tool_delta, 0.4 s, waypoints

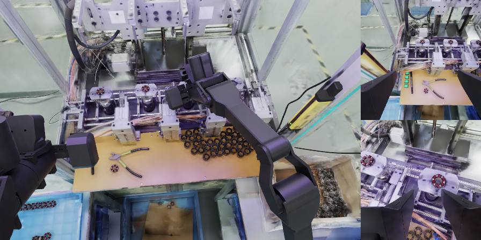R 34 637 439, -27 75 60, 92 1 40, 36. L -247 444 185, -7 66 75, 99 -1 10, 86. Camera 832, 1 89 45, 100 -1 0

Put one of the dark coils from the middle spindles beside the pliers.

R502522501497500502501 L500500500500500500500
